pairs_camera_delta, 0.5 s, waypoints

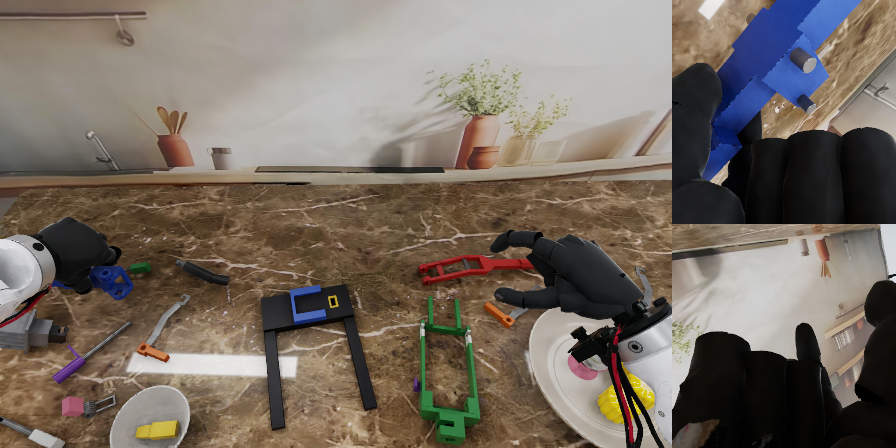R 224 65 518, -94 6 33, -9 90 -43, 47, tips -8 -118 205, 7 -175 197, -26 -133 94, -8 -135 88, 8 -125 80. L -417 93 667, -1 68 73, 1 -73 68, 20, tips -6 134 198, 3 158 188, -23 131 94, -13 128 84, 4 124 76. Camera 625, 0 -69 -73

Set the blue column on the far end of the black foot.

R: position x=-45 y=+21 z=+22 rotation rx=+3.3 ry=+2.7 rz=-11.4 grip=-1 thumb thumb_x=+0 thumb_y=+0 thumb_z=+0 | L: position x=+57 y=-30 z=-32 rotation rx=+2.1 ry=+7.6 rz=-9.5 grip=-20 thumb thumb_x=+0 thumb_y=+0 thumb_z=+0
